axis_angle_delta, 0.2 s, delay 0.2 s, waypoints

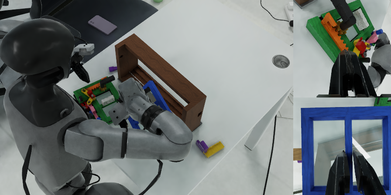R 232 -89 126, 32 0 -95, 32 94 10, 10. L 215 169 58, 2 -78 -63, -71 -46 54, 0. Camera -168 -475 1054, 40 38 -84, 69 -72 0

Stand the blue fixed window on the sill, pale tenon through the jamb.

right position: 2.4 1.5 0.1; rotation: -0.38 -0.77 0.51 14.5; gripper: 0.0
left position: 0.0 0.0 0.0; rotation: -0.84 -0.40 -0.36 0.6
